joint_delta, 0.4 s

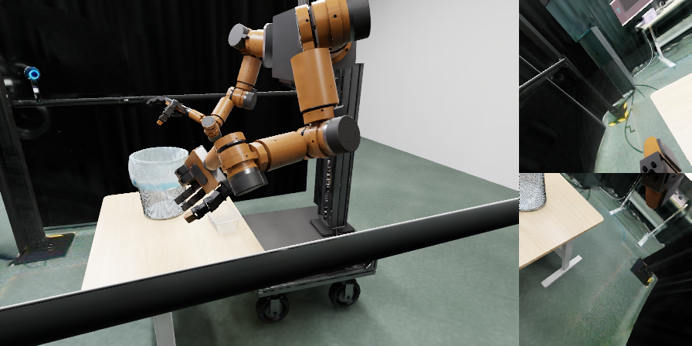R joints 114 -94 59 34 -83 -104 -29, 668 -526 335, 69 13 -71, -15 99 3, 150, tips -94 -46 167, -184 -207 115, -160 -231 112, -38 -91 43, -19 -109 35. L joints -79 -81 -139 87 -75 -97 -15, 596 452 229, 71 44 -55, 50 -86 -4, 151, tips -95 46 167, -183 207 115, -160 232 111, -37 91 43, -18 109 35. Torso joints 625. Base. Camera 595 1342 659, -25 -90 -34, -96 27 0

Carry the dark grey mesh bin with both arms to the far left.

Ri500500500m500500500r500500500l500500499 L463481576529480584279500t500500500i500500500m500500500r500500499l500500499 B500500500
